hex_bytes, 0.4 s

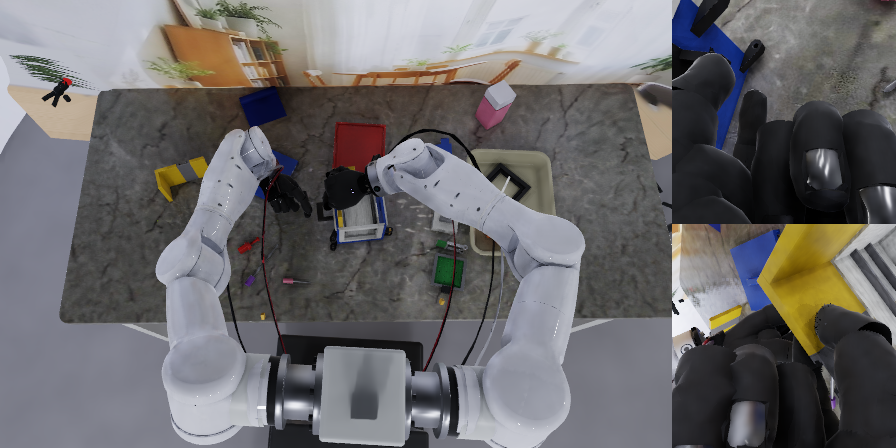R -4 1122 489, -13 96 24, 99 11 11, 8, tips -1 -135 206, 2 -143 192, -25 -123 111, 3 -113 108, 6 -116 93. L -74 1189 461, 89 17 -43, -15 98 9, 18, tips 20 141 194, 29 163 184, -4 137 98, 19 125 96, 23 129 78. Camera 1277, 0 94 34, 100 0 0

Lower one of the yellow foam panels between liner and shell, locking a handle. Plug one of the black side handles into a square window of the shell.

7CE8188D8800800800FFF80080080080080080080080080080080080080080080080E7F87FF8187F9806C83800800800800800800800800800800800800800800800
